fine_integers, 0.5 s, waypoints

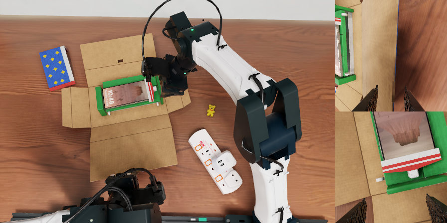R 396 24 113, -3 44 -90, 100 10 1, 61. L 126 100 107, 64 -12 -75, -76 -17 -62, 27. Camera 43 1 750, 39 1 -92, 2 -100 -1
39627,2442,11349,-18632,-20569,-4436,6066,12614,10020,10715,-19854,17514,-8491,2677

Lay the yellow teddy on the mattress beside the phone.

36060,-12808,8040,-21127,-18024,-5211,6034,12636,9991,10664,-19842,17523,-8485,2633
